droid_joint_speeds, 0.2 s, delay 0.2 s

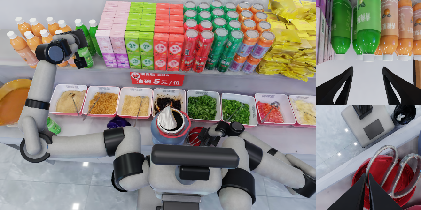R joints 24 80 -5 -147 -35 -18 -78, 218 -171 42, -19 12 -97, 54 84 0, 6. L joints 8 94 54 -113 -50 -48 -48, 520 453 487, 79 33 -51, -39 92 -1, 55. Camera -102 73 1042, 49 2 -87, 4 -100 0

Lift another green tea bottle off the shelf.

[-0.02, 0.02, 0.00, 0.01, 0.02, -0.06, 0.05, 0.75, 0.03, 0.33, -0.27, 0.16, -0.09, 0.32, 0.32, 0.38]
